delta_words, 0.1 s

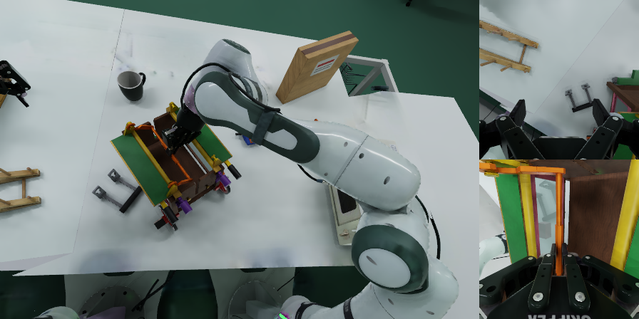R -77 650 327, -41 84 -36, 65 54 53, 11. L -417 514 315, 0 100 0, 76 0 65, 85. Camera 868, 17 89 43, 98 -19 0

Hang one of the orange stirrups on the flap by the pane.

R left 3 down 4 near 1 tipnear 1 tipleft 1 close 11 L right 0 tipaway 0
